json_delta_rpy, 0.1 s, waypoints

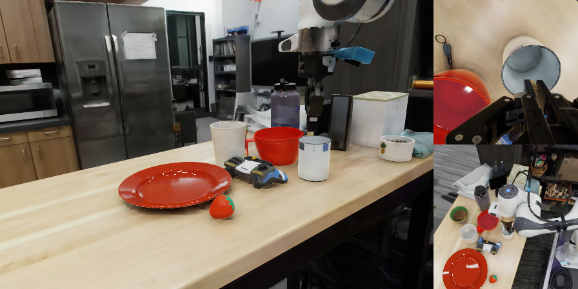R 442 59 128, 2 0 -100, -70 71 -1, 11. Camera 22 621 288, 79 -54 -28, -58 -82 -5

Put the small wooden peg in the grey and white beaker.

{"arm": {"position": {"x": -1.9, "y": 0.7, "z": -0.8}, "rotation": {"roll": -0.2, "pitch": 0.7, "yaw": -0.4}, "grip": 0.00}}
